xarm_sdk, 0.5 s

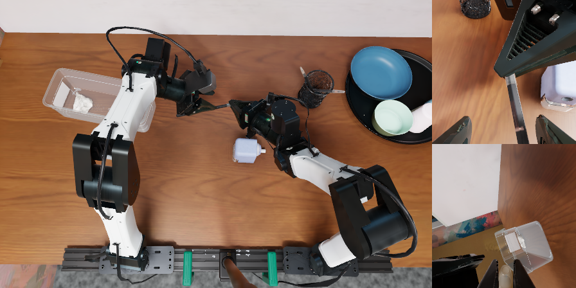R 409 -9 150, 65 69 -31, -37 -7 -93, 9. L 409 54 172, 4 -81 -58, -99 -10 6, 43. Camera 32 43 895, 33 0 -94, 1 -100 1
right.set_servo_cartesian([408.8, -8.7, 150.4, -108.4, 12.0, -47.4])
right.set_gripper_position(79)
left.set_servo_cartesian([408.9, 54.4, 172.4, 174.5, -54.1, -80.0])
left.set_gripper_position(388)

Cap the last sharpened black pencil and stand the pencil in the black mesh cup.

right.set_servo_cartesian([435.1, -95.0, 203.8, -110.4, 1.9, -54.3])
right.set_gripper_position(0)
left.set_servo_cartesian([392.8, 149.1, 236.5, 182.2, -65.3, -75.7])
left.set_gripper_position(399)
